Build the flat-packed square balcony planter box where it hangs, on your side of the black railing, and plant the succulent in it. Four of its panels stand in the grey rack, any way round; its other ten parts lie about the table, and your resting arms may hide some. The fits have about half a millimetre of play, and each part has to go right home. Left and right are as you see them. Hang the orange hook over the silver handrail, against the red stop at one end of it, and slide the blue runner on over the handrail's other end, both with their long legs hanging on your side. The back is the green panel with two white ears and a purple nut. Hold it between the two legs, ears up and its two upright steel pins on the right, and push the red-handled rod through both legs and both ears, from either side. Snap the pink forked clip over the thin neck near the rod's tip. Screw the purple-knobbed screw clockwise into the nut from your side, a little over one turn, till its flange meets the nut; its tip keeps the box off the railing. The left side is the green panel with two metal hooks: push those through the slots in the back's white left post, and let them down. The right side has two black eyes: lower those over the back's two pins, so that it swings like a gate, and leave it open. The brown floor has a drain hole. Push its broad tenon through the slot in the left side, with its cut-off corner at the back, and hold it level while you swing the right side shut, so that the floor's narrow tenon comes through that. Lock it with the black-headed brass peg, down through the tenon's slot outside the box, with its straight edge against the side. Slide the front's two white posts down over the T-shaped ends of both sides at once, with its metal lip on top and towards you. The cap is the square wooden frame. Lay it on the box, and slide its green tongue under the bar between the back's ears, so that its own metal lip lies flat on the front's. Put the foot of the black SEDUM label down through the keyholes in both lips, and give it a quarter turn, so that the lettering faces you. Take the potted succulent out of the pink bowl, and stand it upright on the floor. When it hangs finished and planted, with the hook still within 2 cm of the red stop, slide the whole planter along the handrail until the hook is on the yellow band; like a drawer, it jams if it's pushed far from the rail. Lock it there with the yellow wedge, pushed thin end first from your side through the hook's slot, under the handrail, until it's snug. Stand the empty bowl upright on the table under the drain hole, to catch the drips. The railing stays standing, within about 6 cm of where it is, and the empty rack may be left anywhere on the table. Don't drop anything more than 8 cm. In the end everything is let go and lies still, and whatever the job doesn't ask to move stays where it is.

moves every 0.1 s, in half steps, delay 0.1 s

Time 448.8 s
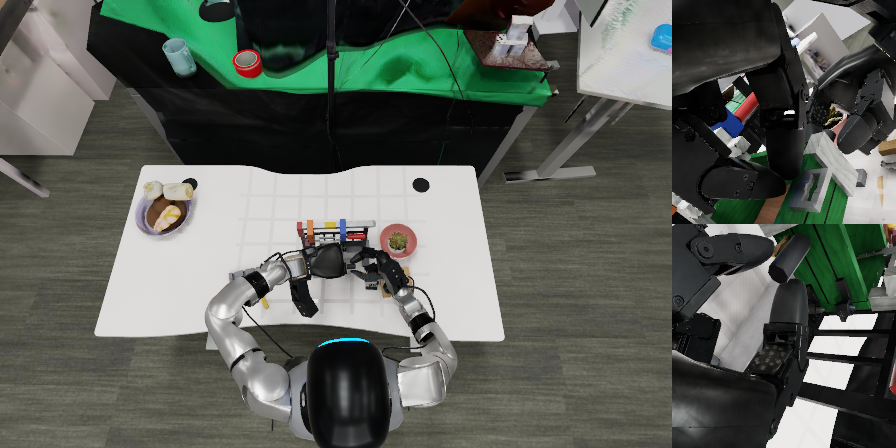C564 R506739328400507496496501600018e557718272 L495727329501594534401496512002e440684290

R537488502505500497505 L497482497
R539482504511500493505 L498470499
R540470502520500488505 L501466498
R536458501527500483505 L507460504502500494500
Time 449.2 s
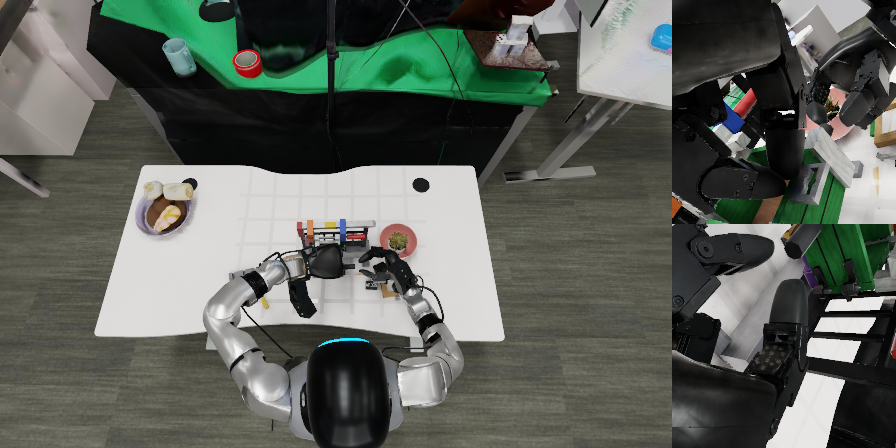C564 R512738328401510497497498600018e561717271 L493726328497595532401493512002e439683289

R533452499534498479506 L509466505505500494500
R531450497536498475506 L508472506505500494500
R525450495539496475506 L509478508505500494500
R524450494539496472506 L508480509505500494500
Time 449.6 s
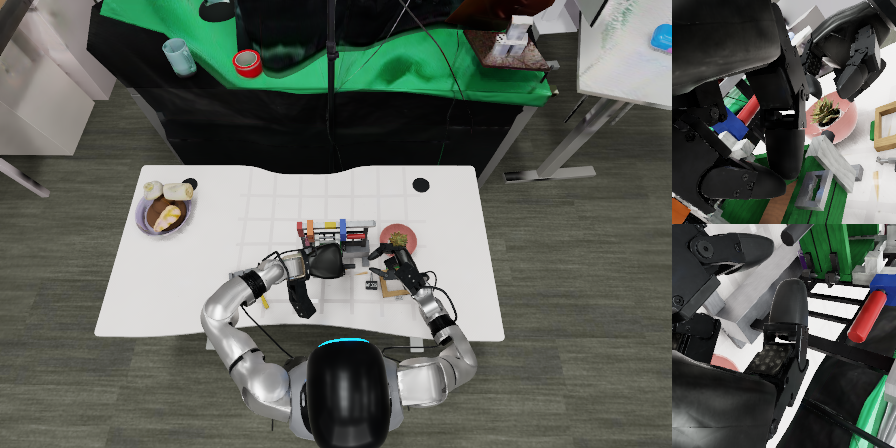C564 R518732327403524499494481598019e567713269 L493724327497595532401493513002e439682289

R516452490539494472506 L508480509505500494500
R512456489537494471506 L508480509505500494500
R506462487536492473506 L506482508
R504466485537492471506 L505488504
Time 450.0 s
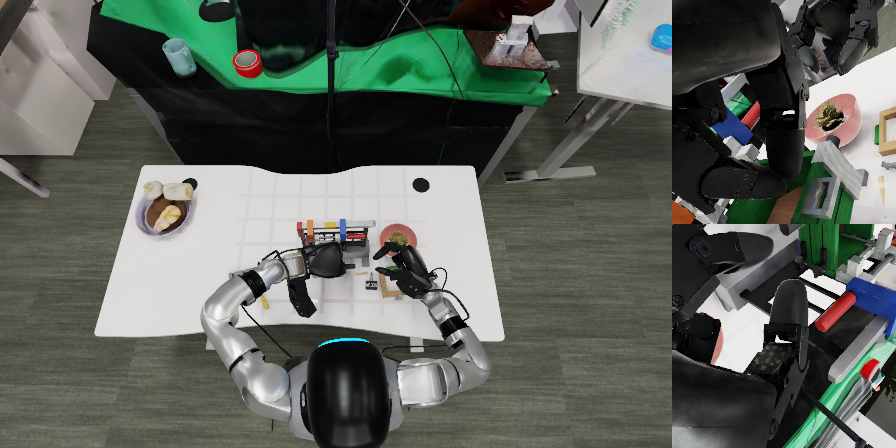C564 R522727325408539501485463592020e572708267 L494723328499594534401494513002e439682289

R502474486537490471506 L502494501
R498480483536490470506
R497494482534490471506
R497502479534490471506
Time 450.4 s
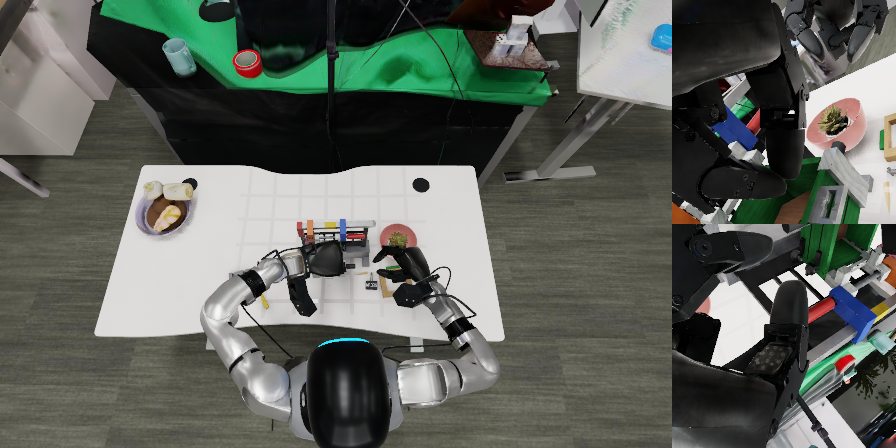C564 R522724322416554505472449581021e574705265 L494722328500594534401495512002e439681289

R501520474534488471506
R506536468534486469506
R522550461530484470507
R536558460527486473507
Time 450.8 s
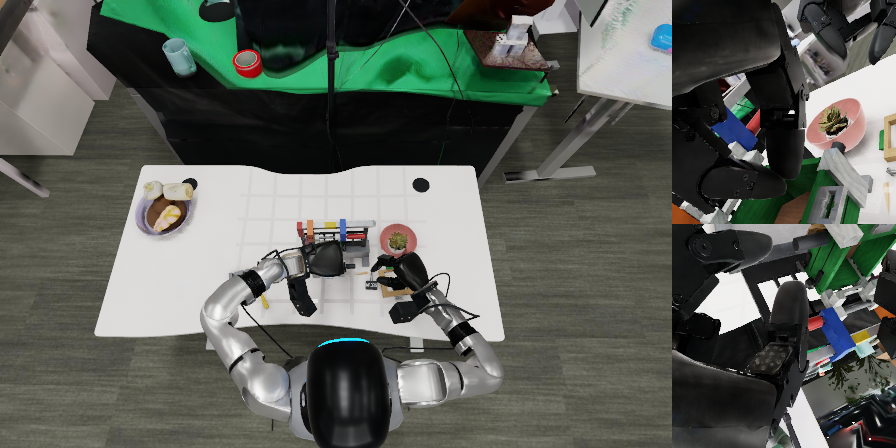C564 R523729318425566510456440567022e575704263 L494722328500594534401495513002e439681289

R537548465519488480506
R545536462518486481507
R557528457518484481506
R560524456518484484506
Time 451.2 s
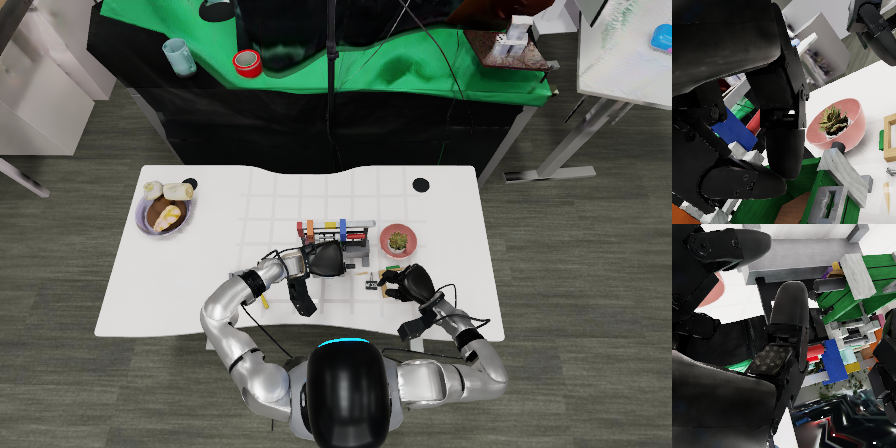C564 R530737311433573513443438555023e577702260 L494722328500594534401495513002e439681289

R555508462520482483506
R552498466521478478506
R542498475522474474507
R528504485522474471507e504488501
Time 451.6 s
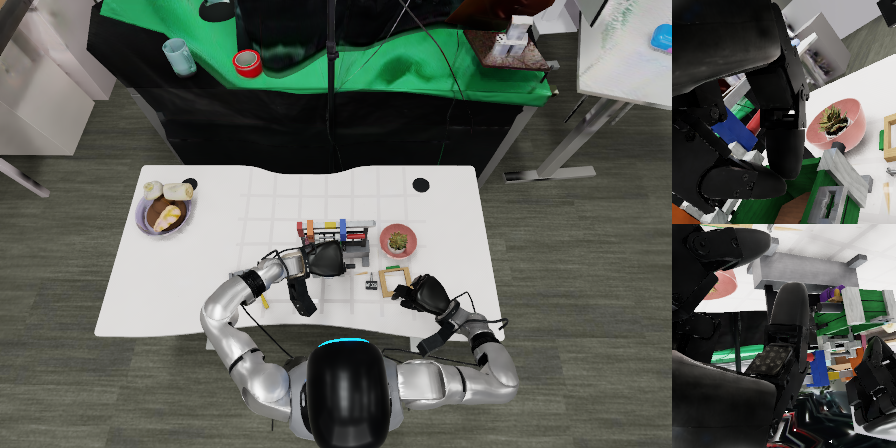C564 R539739305440579513430440539025e579697259 L494722328500594534401495513002e439681289

R518518497518478469507e499502504
R516526506521482465506
R510540513520482464506
R506548521521484463506
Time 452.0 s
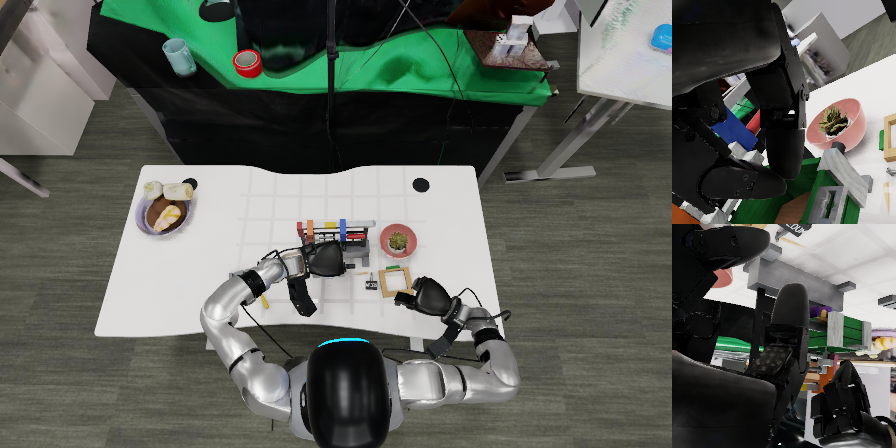C564 R543742304453587515415451521026e579697260 L494722328500594534401495513002e439681289

R499556526520484464506
R499564526518486463505
R494564529521484463505
R491560529520484464505
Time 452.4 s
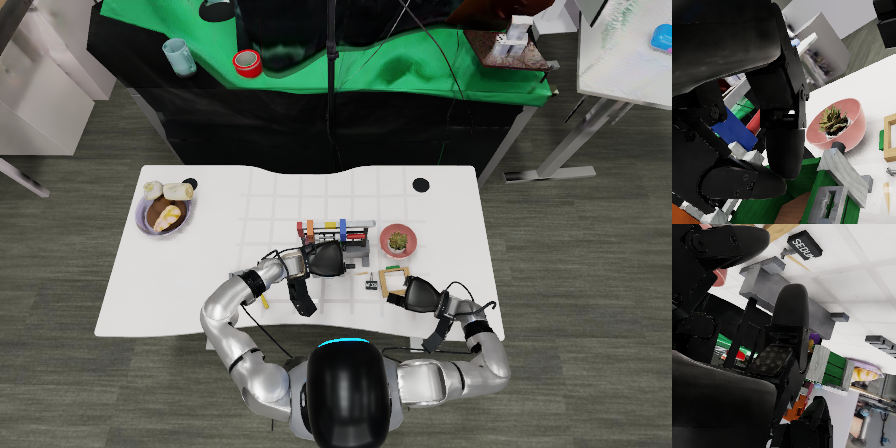C564 R542750309468592522406467505027e577701264 L494722328500594534401495513002e439681289

R496542520513490475505
R496534517512490479505
R495530519514488480505
R490528521514488480505
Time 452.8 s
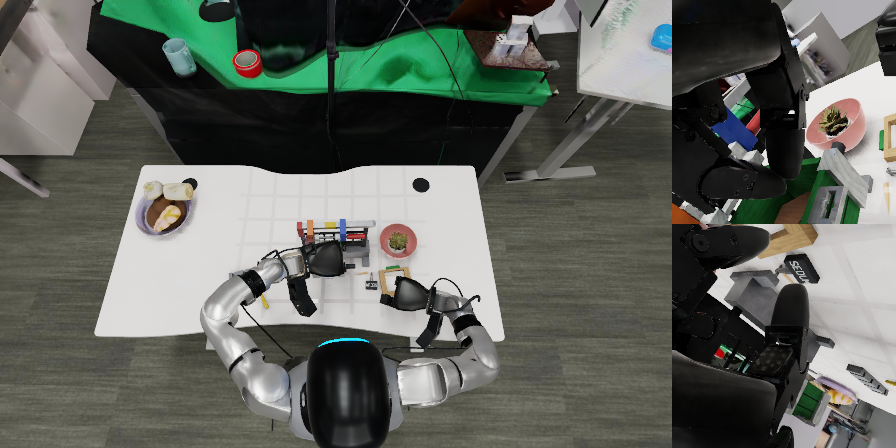C564 R540756313480594528402481493027e574704268 L494722328500594534401495513002e439681289

R497520513509492486505
R498516512507494488505
R498512514509494489505
R494512516511494491505
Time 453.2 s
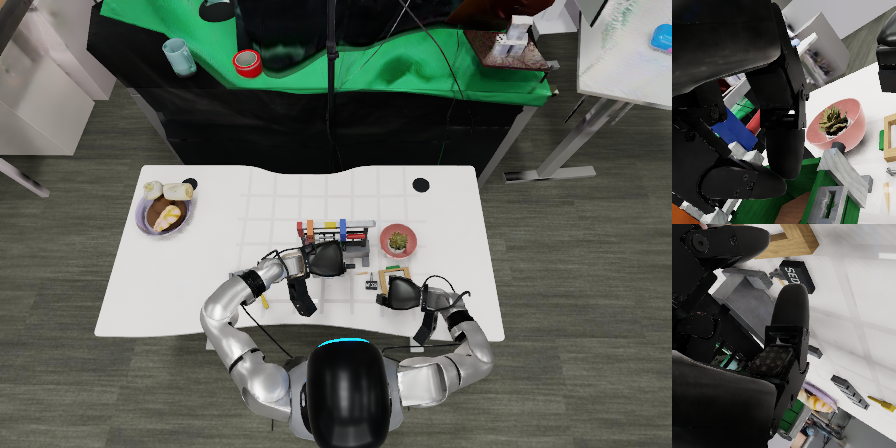C564 R539759316486594532402490486027e572706271 L494722328500594534401495513002e439681289

R496512515511494491505
R497510513506496492505e499492517
R497508513506496492505e500488518
R497508510505496494505
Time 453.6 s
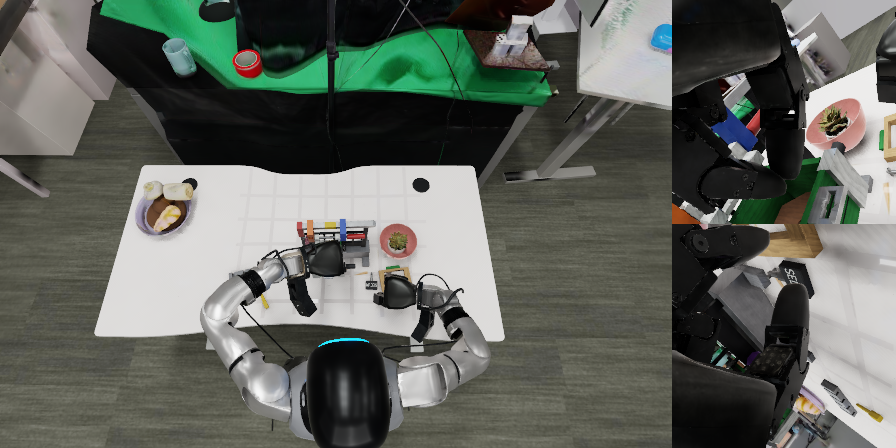C564 R538760319489592537402496480027e571706273 L494722328500594534401495513002e439681289

R498508506505498497505
R502504507504500498505
R502500507503502500505
R502500504500502500505
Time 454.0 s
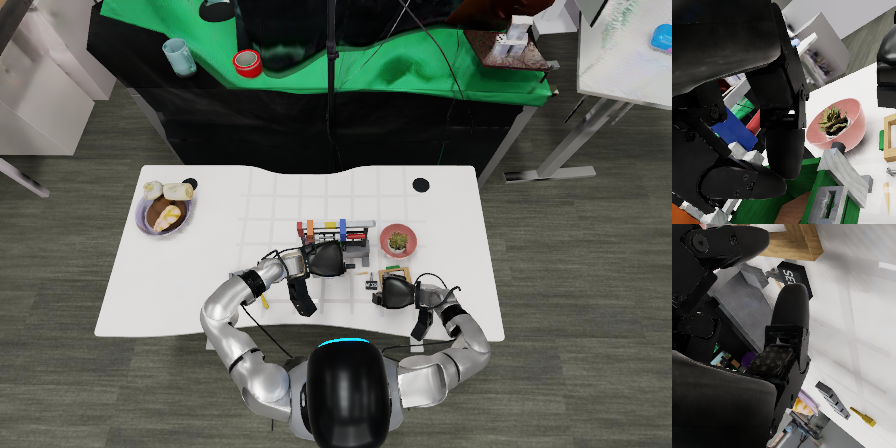C564 R537761319491592538402499478027e571705274 L494722328500594534401495513002e439681289

R501500506500502500505
R501500506502502501505
R502500504502502501505
R502498501500500500505
R500500500500500500505
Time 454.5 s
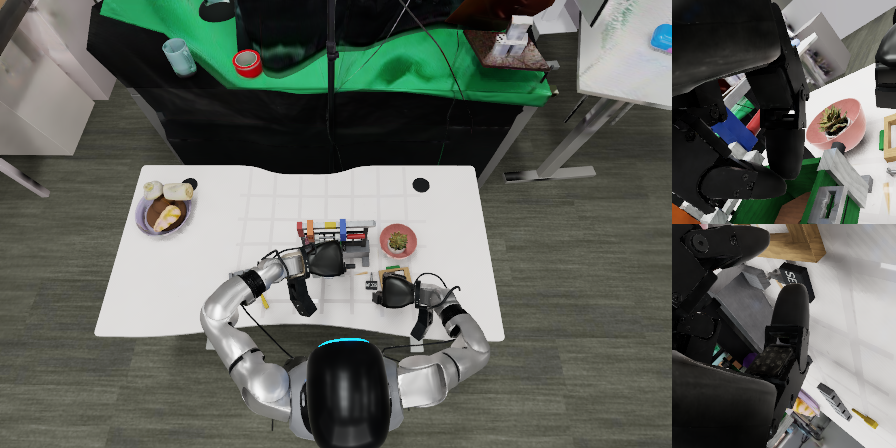C564 R537761320491592539402499479027e571705275 L494722328500594534401495513002e439681289

R500500500500500500505
R502500501500500500505
R502500501500500500505
R499508504500500500496
R498516509
R496526515
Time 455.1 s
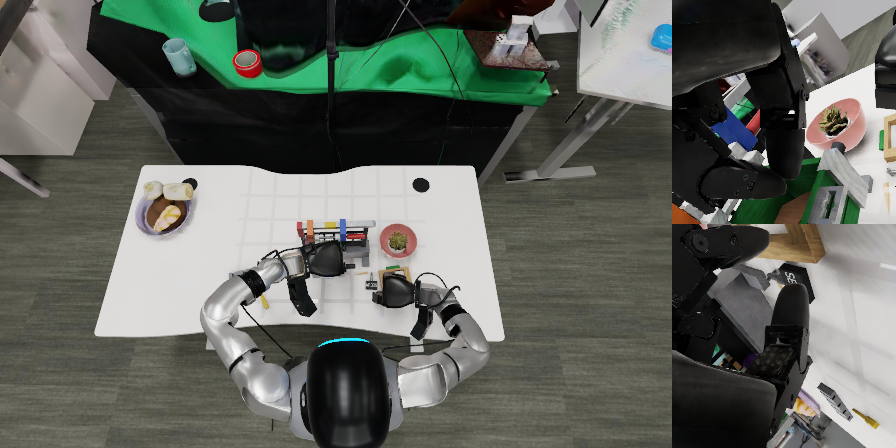C564 R537762320490592538402498479027e570706275 L494722328500594534401495513002e439681289

R497534516
R500530513
R505524507e489496522
R505514504e495490519
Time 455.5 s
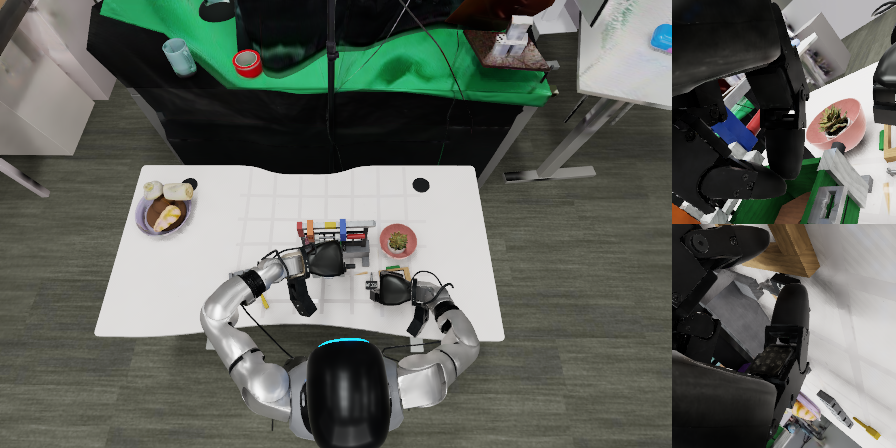C564 R536766323490592539402498479027e566708278 L494722328500594534401495513002e439681289

R502512501
R500510497497500500480
R500506500499500502480
R500502500500500500486
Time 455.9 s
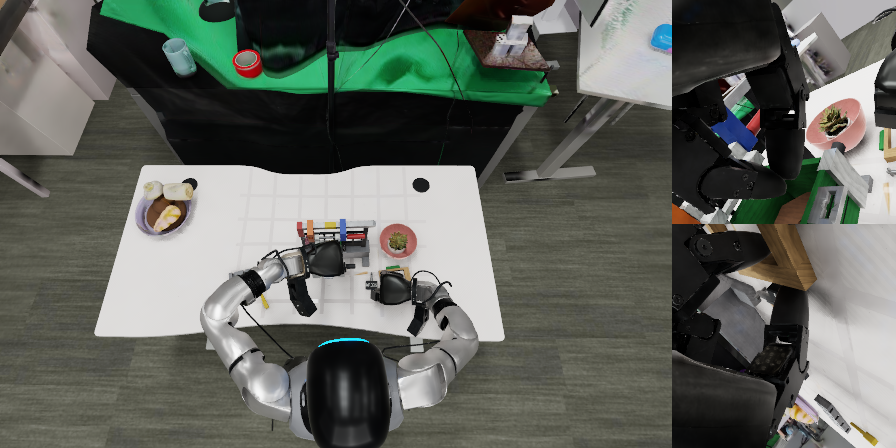C564 R536768323490592538402499479018e566707280 L494722328500594534401495513002e439681289

R500502500500500500495
R500502500500500500495
R501502498500500500495
hold
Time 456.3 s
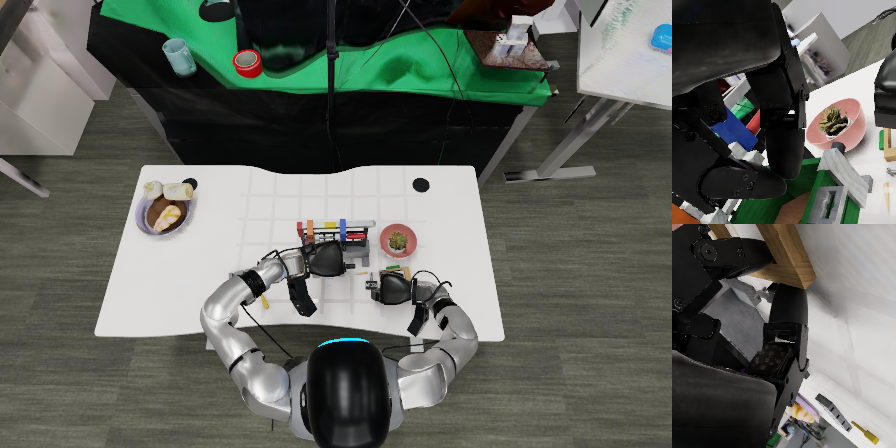C564 R536768323490592538402498479014e565707280 L494722328500594534401495513002e439681289

hold
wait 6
R500494500
R500486500
R498472499
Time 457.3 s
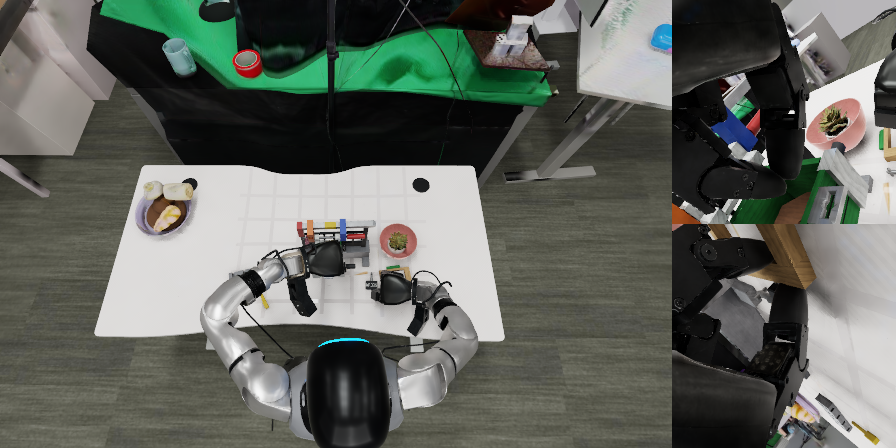C564 R537768323490592539402499479014e566707280 L494722328500594534401495513002e439681289

R496458499
R494446492
R493442481e535462483
R491450480
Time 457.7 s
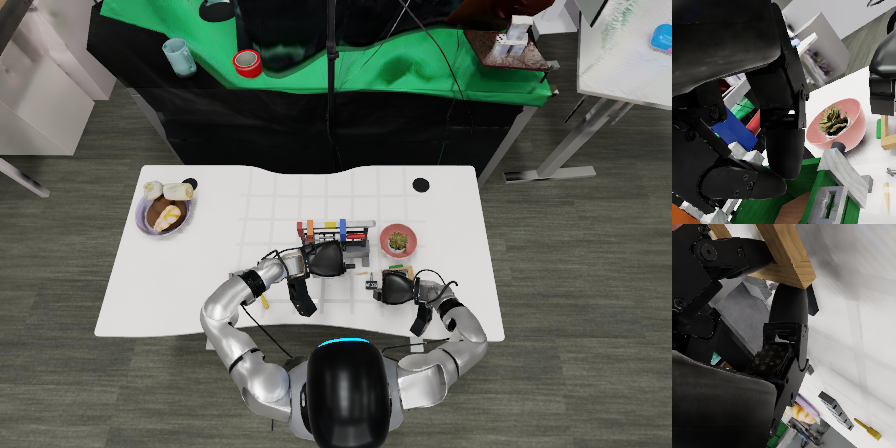C564 R538762322492592538402500480014e570704278 L494722328500594534401495513002e439681289

R487462481501496506490
R485478490501498506490
R493486496
R494492501
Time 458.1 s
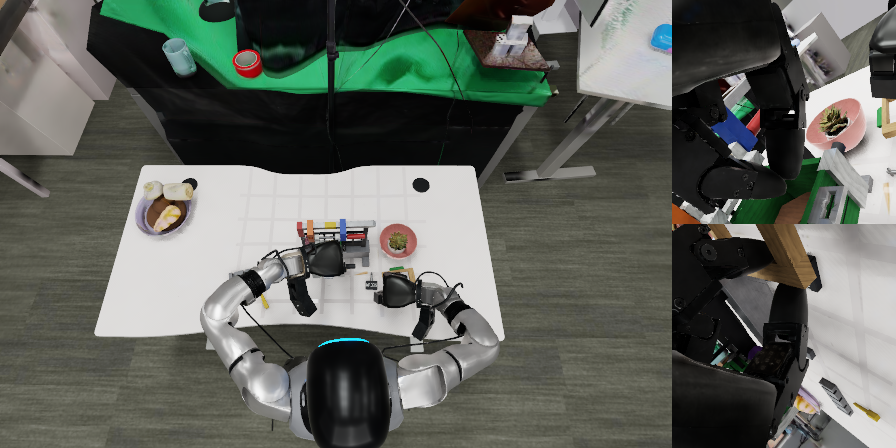C564 R537757319491592537402499479014e573699276 L494722328500594534401495513002e439681289

R497492503
R496490505
R496492505
R497494503
R500496503
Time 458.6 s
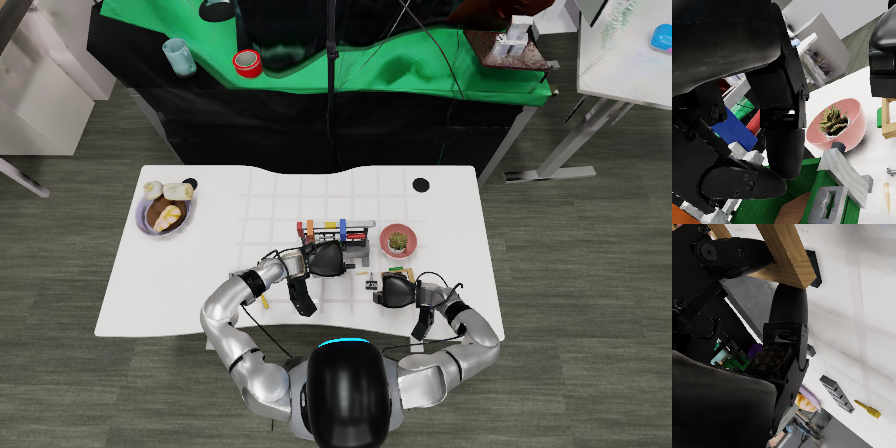C564 R537757319491592538402499479014e574699276 L494722328500594534401495513002e439681289

hold
hold
hold
hold
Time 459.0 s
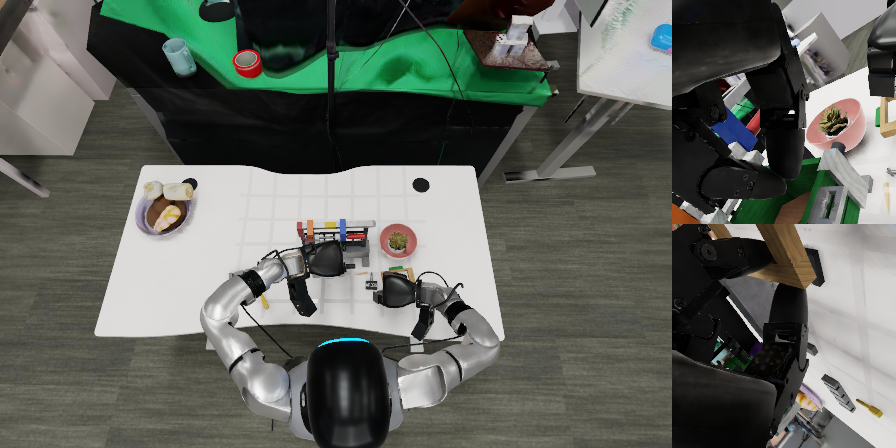C564 R537756319490592538402498479014e574699276 L494722328500594534401495513002e438681289

R494496495501496498490 L497498503503500500500
R489492491501492498490 L495496503507502498500
R474484478500484497490 L486490507516506493500
R464480465499476494490 L479486506526510491500
R454474449498470493490 L473486504530512489500
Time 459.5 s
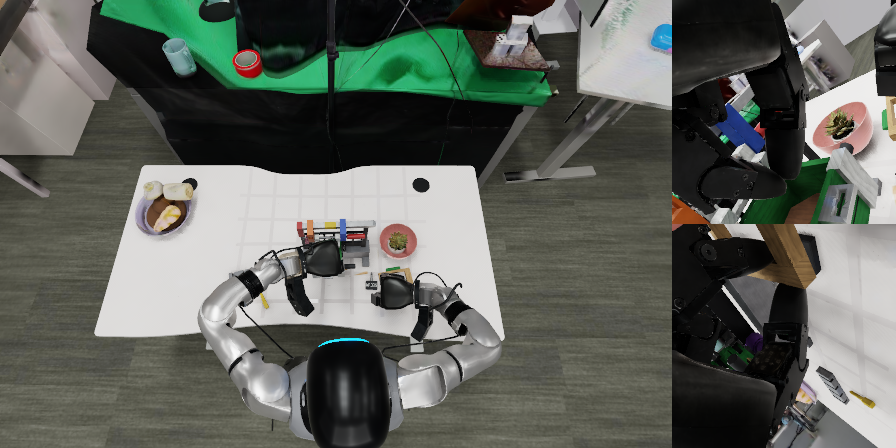C564 R534754317489592538404499473014e574698276 L493720329503592540401497514002e437681288

R453470437498468493490 L476486501532514490500
R459472440497472495490 L480488499528514492500
R463468438497474495490 L477492496525514495500
R464466434495474496490 L471496494524514496500
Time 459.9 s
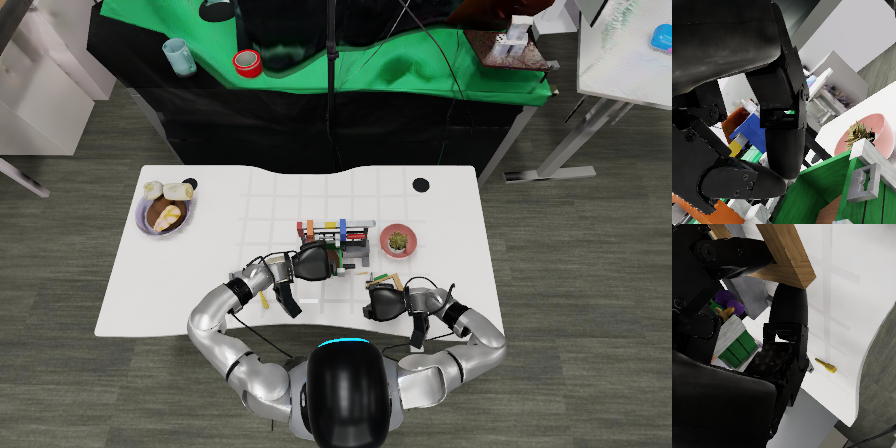C564 R527749309486592535409502458014e576695275 L488718329511583554402500520002e432681283

R465462429495474496490 L465498492525514498500
R464452434498478499490 L458504491527514499500
R466444441502484501490 L451510490528512500500
R465438445503486503490 L447514492527512502500
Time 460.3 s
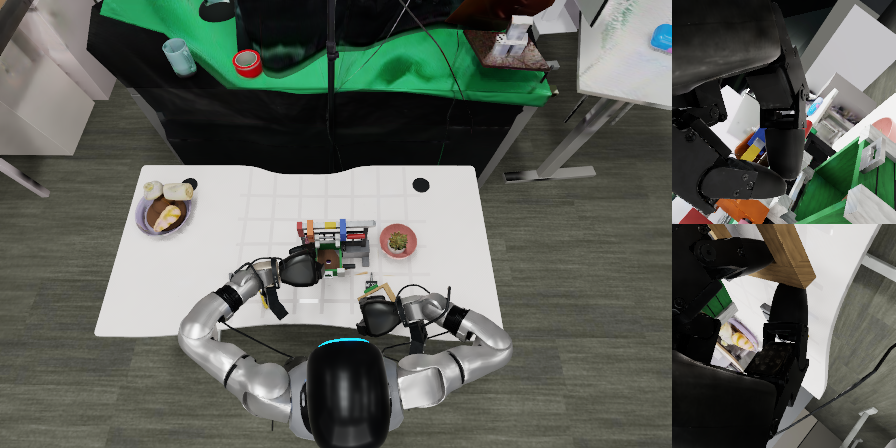C564 R522742299484593533416504446014e577692275 L481717327517574565404498527002e429681279

R464434475509496508490 L448516493527510505500
R462430502515504510490 L449520496529508506500
R466434519517510511490 L450520497528506507500
R467440533519512511490 L459516499529506506500
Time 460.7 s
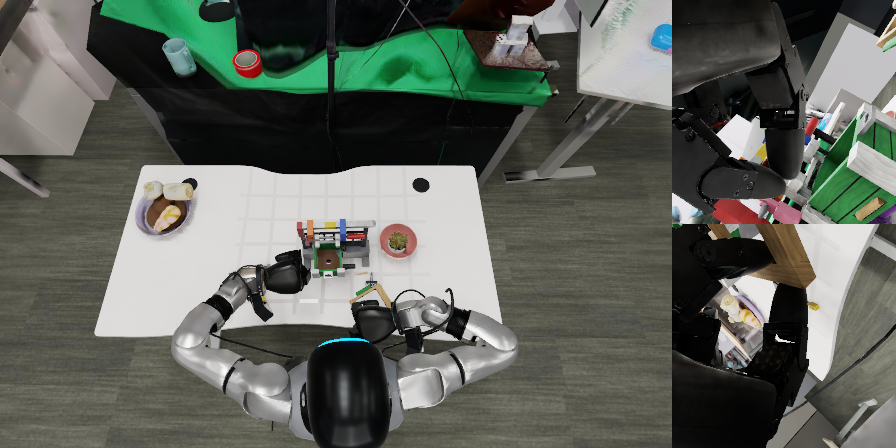C564 R516730296480590539417505445014e578688275 L472719326520562576406492532002e426682274

R470448545523514514490 L464512499529506506500
R472456547521514512490 L471510497526506506500
R469458550523512514490 L475506495528506507500
R465458554524512512490 L480504493529506506500
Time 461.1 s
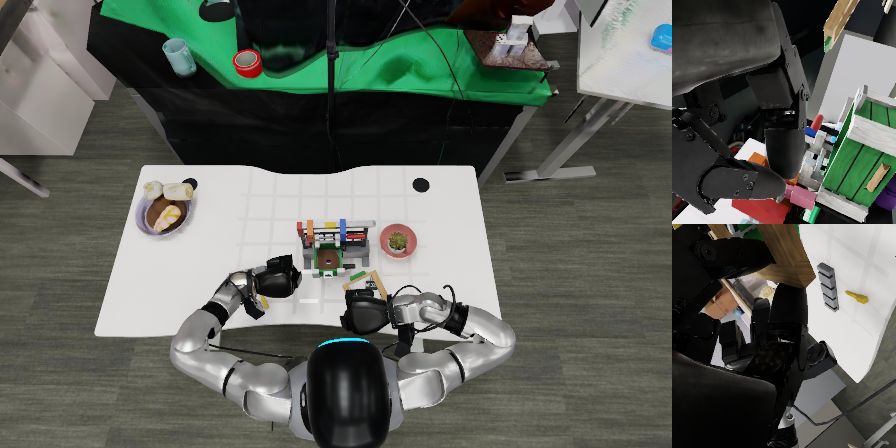C564 R511721303477582552413506452014e577689278 L467721326522548585407484533002e425684272

R468462554524510512490e476530529 L484504494527506505500
R461472556523512506490e464538537 L487500494527508505500
R450478557523510506490 L491498492527508505500
R444484555523510504490 L492498488526508503500
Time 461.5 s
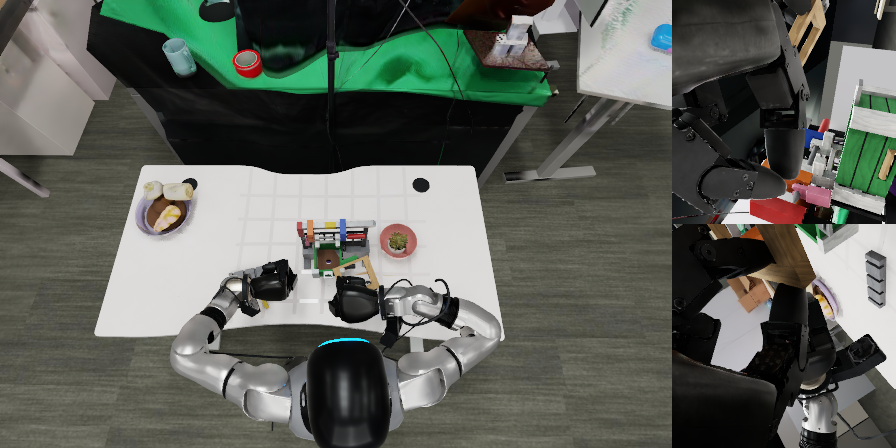C564 R503714311473572564410505457014e572693283 L465721325524534591409477533002e425686270

R442510548507514501490 L494498482529508503500
R438528542494518498490 L494496479531510503500
R448534534487516497490 L494496479527510505500
R463538532481520495490 L486500473526508506500
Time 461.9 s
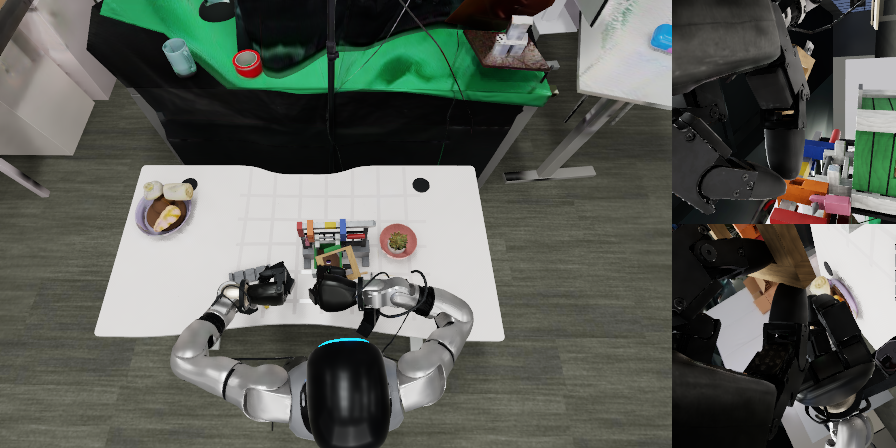C564 R492715318476570567408504462014e561700291 L464720323529518594411470533002e424688268

R471540528475522495490 L479504466525504508500
R479528522481518497490 L480506471518502507500
R485526518480516499490 L484504479513502506500
R487522518482516500490 L487508481506502505500e499490502
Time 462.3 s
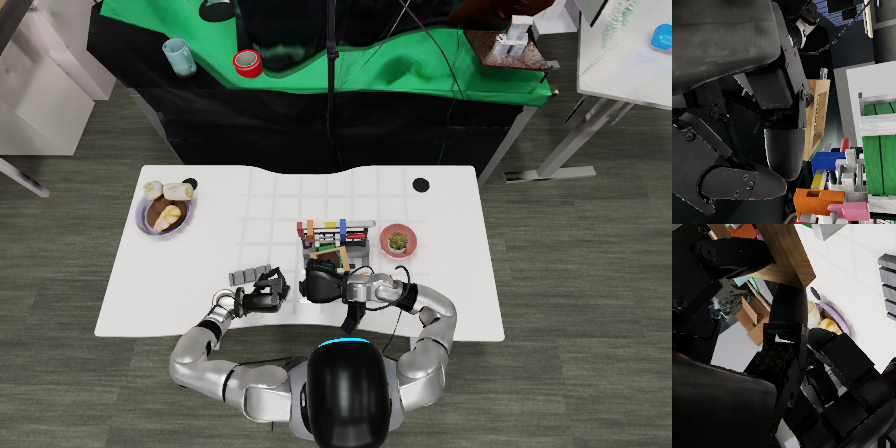C564 R488722321485579559404502472014e554703294 L461719319531505595412463531002e424689266

R484520516479516500490 L486512483503500505500e497488503
R491512511487510500490 L487516484
R492510509490510499490 L490518487494496501500
R491508508492508501490 L491512492
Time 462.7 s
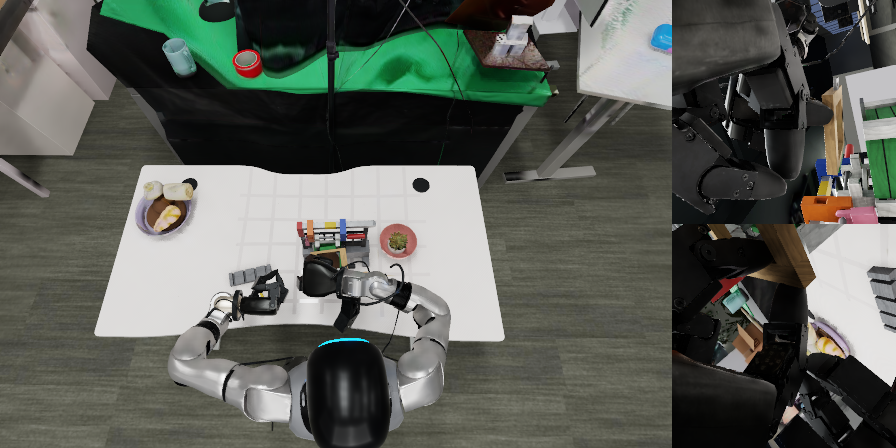C564 R487726323489585551402500480014e551704294 L460719317533502594413460531002e424687266

R489510509489510501490 L492512494
R491512508487510500490 L492512494
R492508506492506501490 L494514492
R493506505493506502490 L497510495
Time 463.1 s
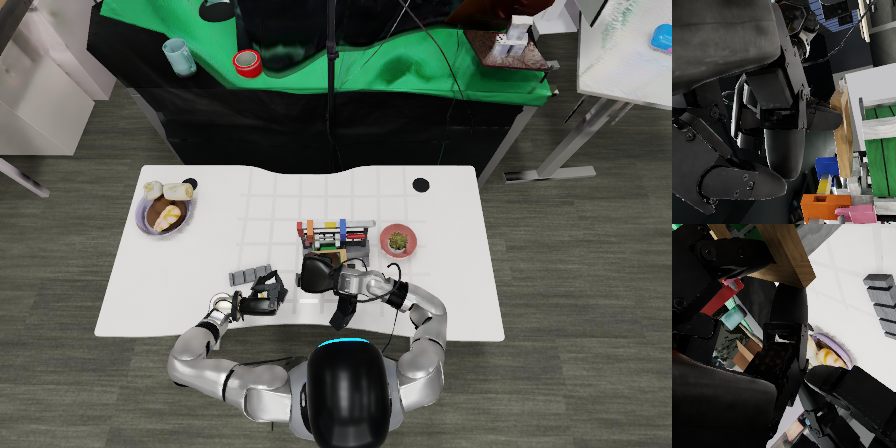C564 R486728324492589546401499486014e549705294 L460719317532502595413461530002e424687266

R493504505493506502490 L497508497e502492510
R493502505494504501490 L498504499e501490511
R495500503 L498504499
R494496501 L500504497
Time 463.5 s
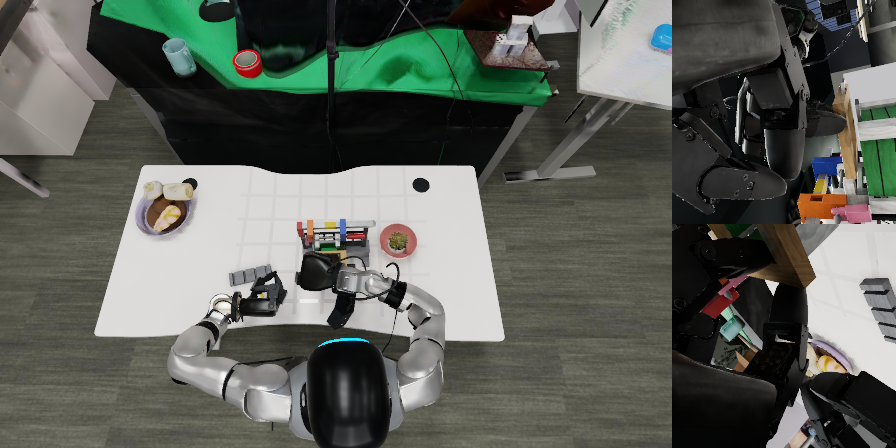C564 R486730324494590542401498489014e548706294 L459720316531503595413460530002e424686267

R493494499
R493492499
R493492499
R494494501
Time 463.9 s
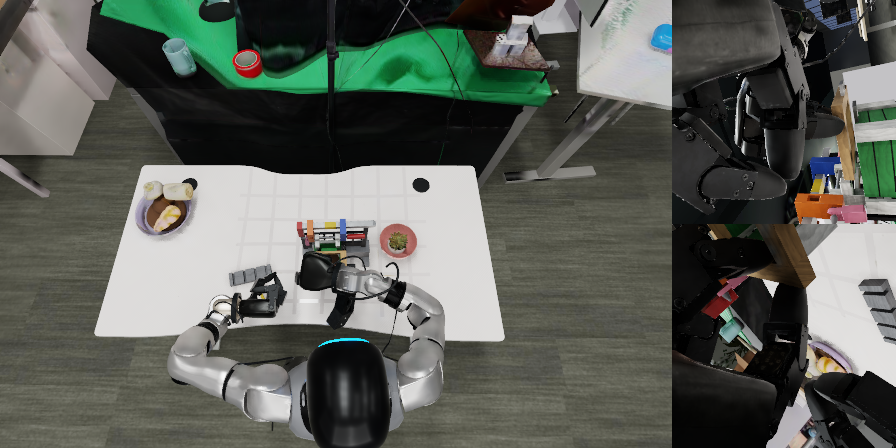C564 R486730324494591542401498489014e548706294 L459721316531504595413461530002e424686267

R497496500
hold
hold
hold
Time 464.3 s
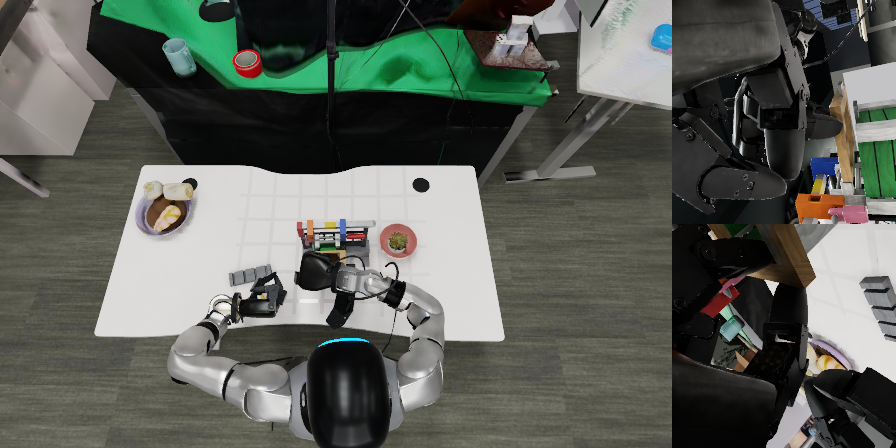C564 R485729324493590542401498489014e548706295 L459721316531504595413461530002e424686267

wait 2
R499504504
R498508509500502500490
R498508509
R499510510
R498512512
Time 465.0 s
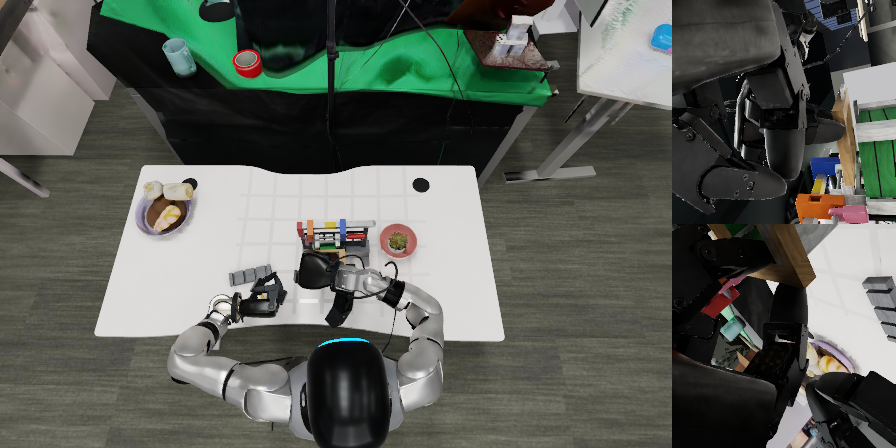C564 R485730325493590543401498489014e547706295 L459721316531504595413461530002e424686267

R498512509
R499508504
R500504500
hold
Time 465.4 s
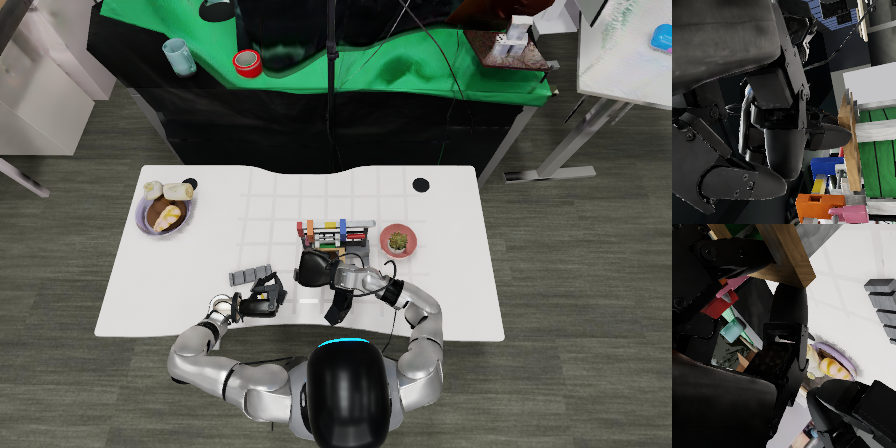C564 R485731326494590543401498490014e547705295 L459721316531504595413461530002e424686267

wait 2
R500504500498502499490
hold
R502504501
R502504501497502497490
hold
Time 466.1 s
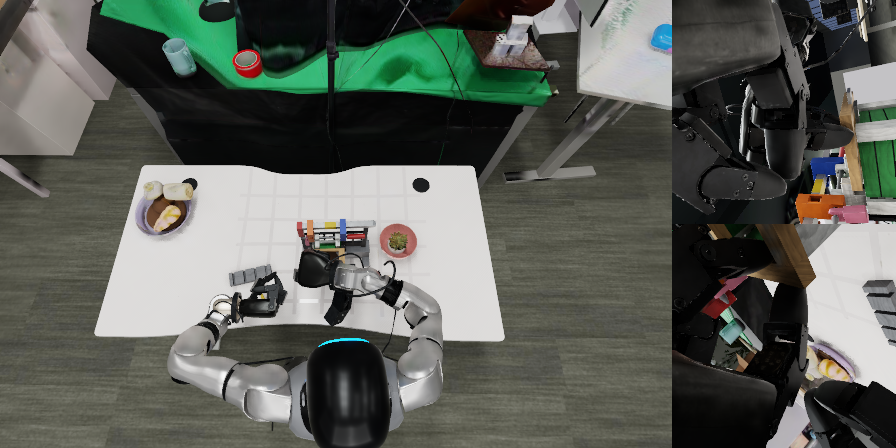C564 R484731326494591542401498490014e546706295 L459721316531504595413461530002e424686267

hold
hold
hold
R500500500
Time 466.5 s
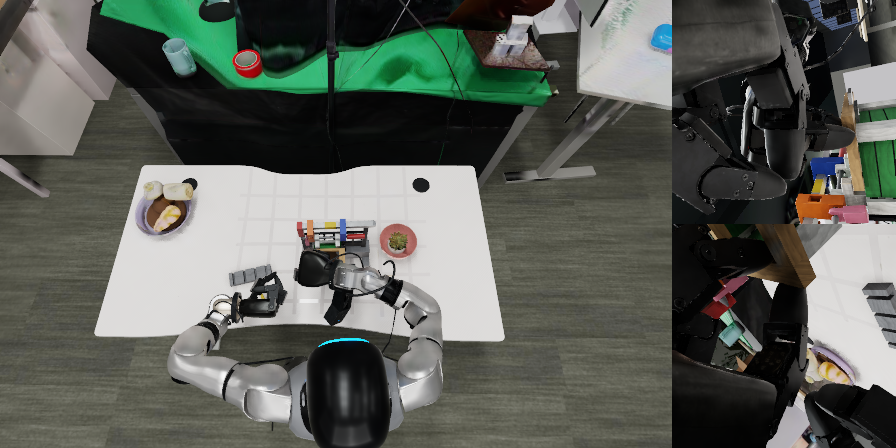C564 R485732327495591542400499491014e546705295 L459721316531504595413461530002e424686267

R499500502500498500490
R501500506
R501500511
R501500514
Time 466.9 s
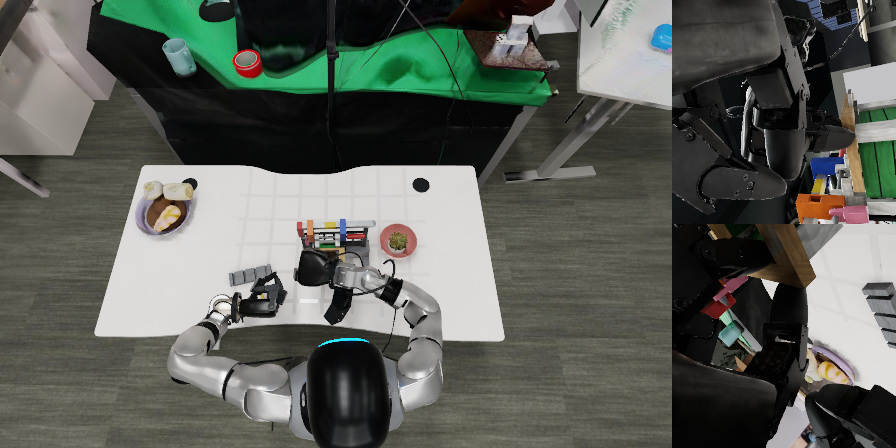C564 R485732327495591541400499490014e546705295 L459721316531504595413461530002e424686267

R500500516
R500500516
R501500514
R501500511
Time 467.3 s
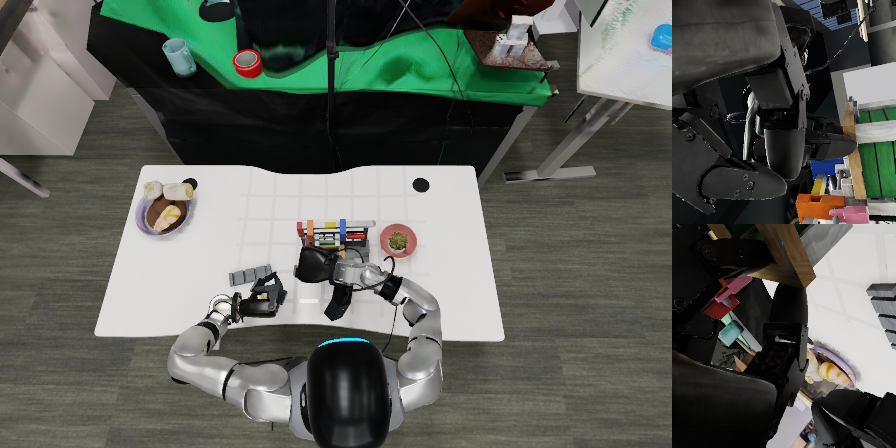C564 R484732329495591541401499489014e545704296 L459721316531504595413461530002e424686267

R502502510
R502502507
R503500505
R502500504
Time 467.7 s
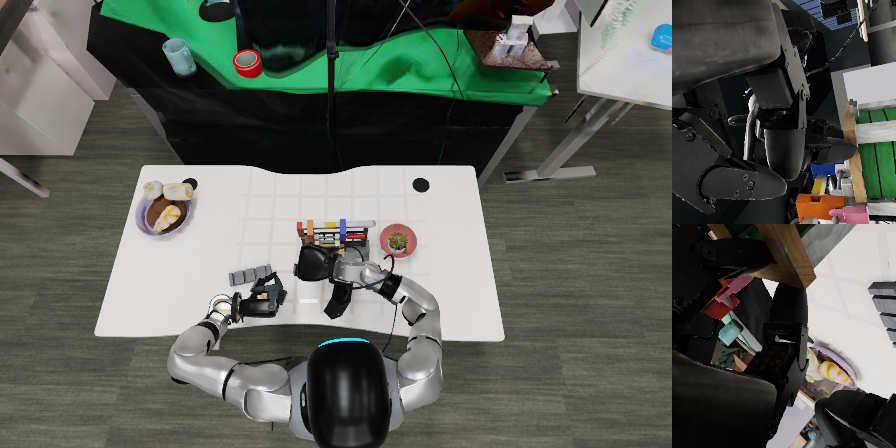C564 R484732330494591541401498489014e545704297 L459721316531504595413461530002e424686267

R502500504
R503500503
R503500503
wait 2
R502500504
R502500507
R502500507
R502500510
R502500507
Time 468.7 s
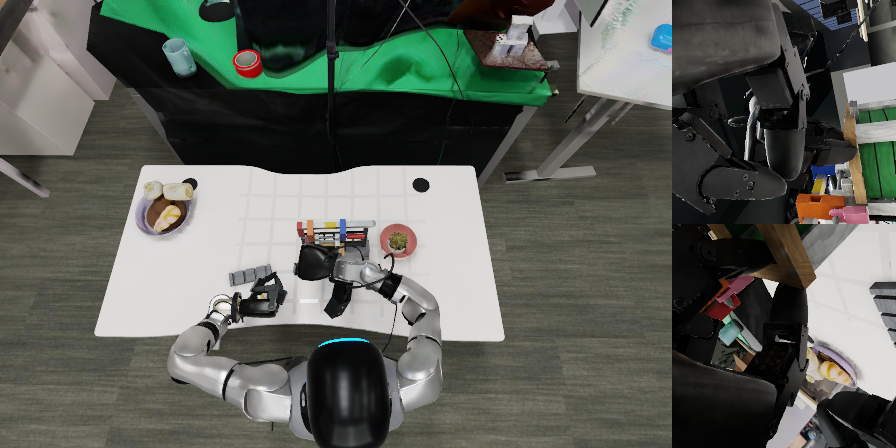C564 R484732330494591541401498489014e545703297 L459721316531504595413461530002e424686267

R502500504
hold
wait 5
R502500501500502500515
R502500501502502501515
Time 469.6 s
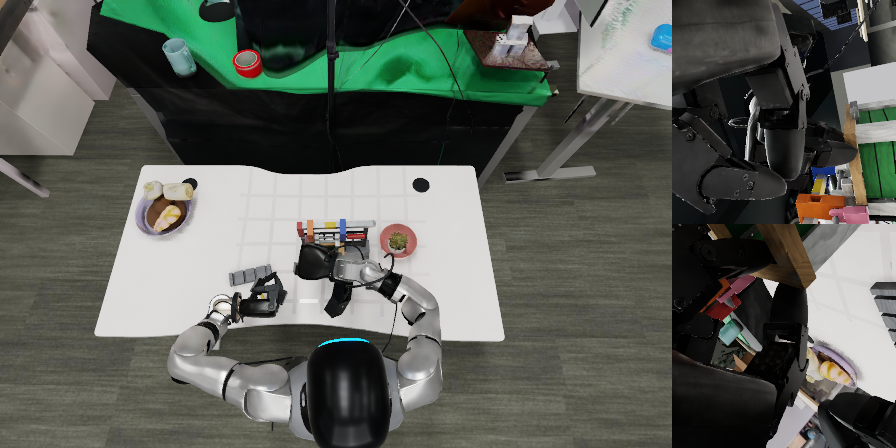C564 R484732331494591541401498489014e545703297 L459721316531504595413461530002e424686267

R502500501502502501512
R497500495500498503508
R495500493499496502507
R495500493499496502506
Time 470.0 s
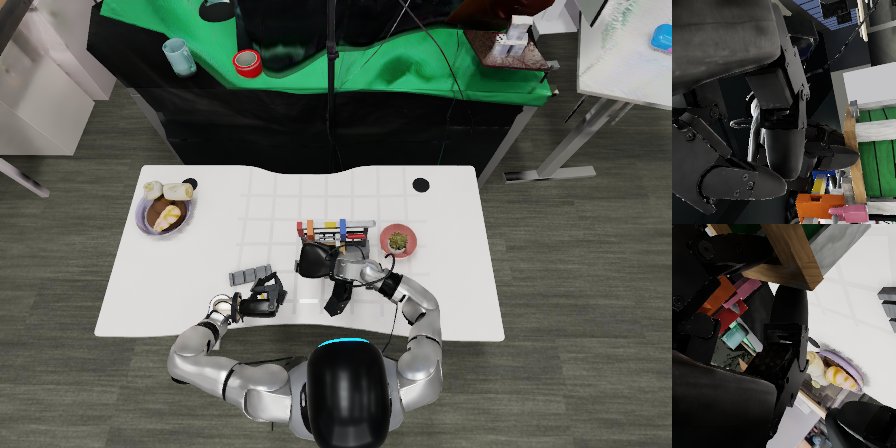C564 R485732332496591542400499492018e545703297 L459721316531504595413461530002e424686267

R495500493499496502506
R497500495499498502505
R498500496499498502505
R497500497499498502505
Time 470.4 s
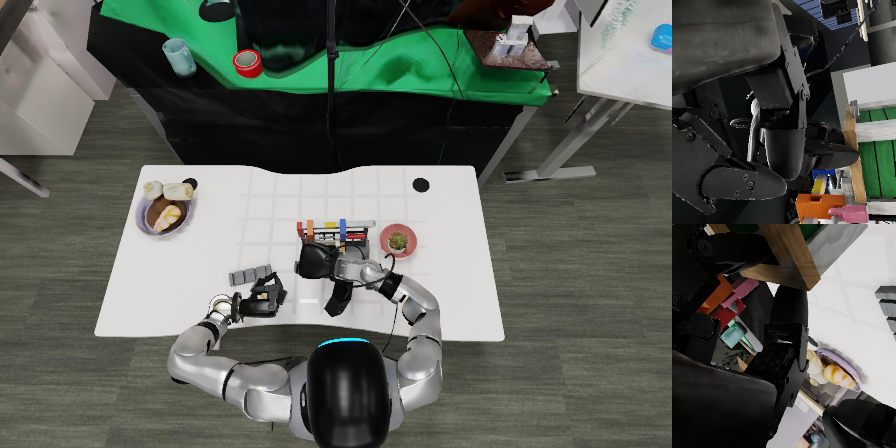C564 R485732332495591542400499491019e545703297 L459721316531504595413461530002e424686267

R497500497500500500505
R498500499500500500505
R500500500500500500505
R501490496500500500505
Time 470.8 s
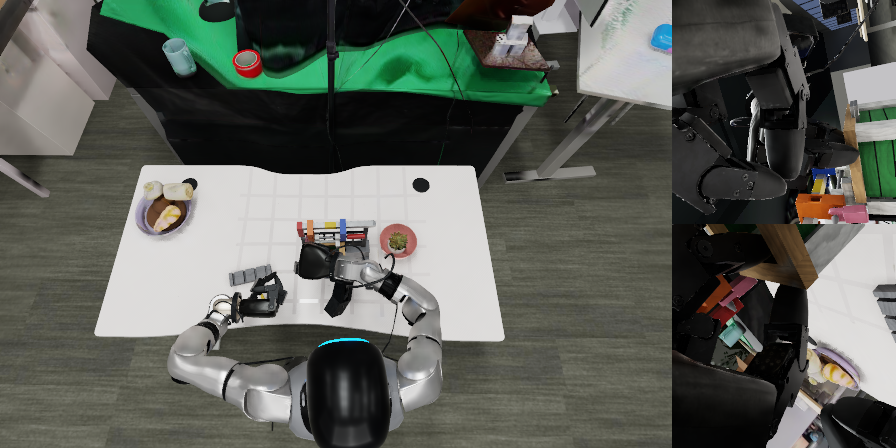C564 R485732331494591541401498490019e545703297 L459721316531504595413461530002e424686267

R499482492500500500505
R504466485500500503505
R511456483502500504505
R532450487504494511510
